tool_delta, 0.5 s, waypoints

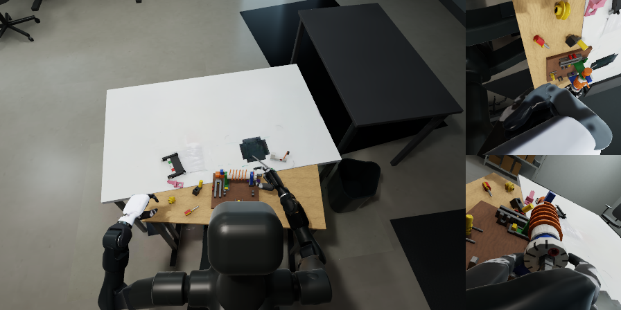R 109 1178 608, -96 24 17, 3 -49 87, 51, tips -23 97 167, -25 167 181, -27 98 112, -47 103 114, -64 103 107. L -313 1077 416, 72 68 16, 5 -28 96, 25, tips 47 110 158, 49 159 162, 42 111 103, 62 113 95, 77 117 89. Camera 1272, 0 85 52, 100 0 0

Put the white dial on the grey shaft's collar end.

R503500503500500500520t500497501i500508499m500500500 L500500500500500500506t500501500i500500500
